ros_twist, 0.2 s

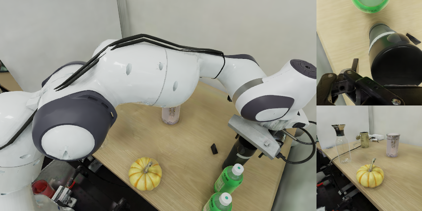R 548 -446 188, 0 0 -100, 30 95 0, 88. Camera 102 -364 779, 55 37 -75, 56 -83 0

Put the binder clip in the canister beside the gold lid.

twist: {linear: {x: 0.017, y: 0.019, z: 0.169}, angular: {x: 0.00, y: 0.00, z: -0.15}}
gripper: {position: 0.088}
